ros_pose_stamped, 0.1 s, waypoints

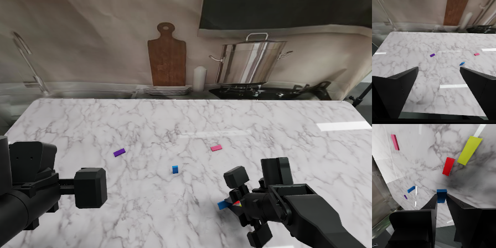R 362 -131 77, 36 44 -82, -77 -35 -53, 16. L 352 222 273, 75 1 -66, 2 -100 1, 85. Camera 165 -6 621, 68 -1 -73, -1 -100 0
right_pose: {position: {x: 0.3622, y: -0.1306, z: 0.0766}, orientation: {x: -0.820, y: 0.487, z: -0.044, w: 0.297}}
right_gripper: {position: 0.0162}
left_pose: {position: {x: 0.3516, y: 0.2218, z: 0.2730}, orientation: {x: -0.911, y: -0.008, z: -0.413, w: 0.001}}
left_gripper: {position: 0.0849}

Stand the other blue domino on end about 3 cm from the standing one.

right_pose: {position: {x: 0.3732, y: -0.1109, z: 0.0925}, orientation: {x: -0.844, y: 0.399, z: -0.124, w: 0.337}}
right_gripper: {position: 0.0130}
left_pose: {position: {x: 0.3516, y: 0.2216, z: 0.2727}, orientation: {x: -0.911, y: -0.007, z: -0.413, w: 0.001}}
